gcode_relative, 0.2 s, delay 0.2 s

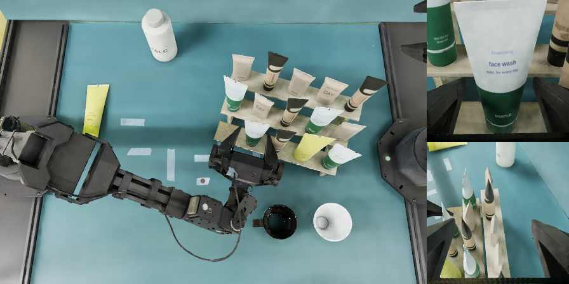R 90 -254 404, 33 80 -50, 92 -39 0, 62. L 37 -67 97, 94 -25 -24, -26 -97 0, 57. Camera -173 -2 778, 27 3 -96, 2 -100 -3

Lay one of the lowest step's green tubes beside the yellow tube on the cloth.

T2 G91 G1 X-0.3 Y0.0 Z1.1 A0.0 B0.0 C0.0 S55.9
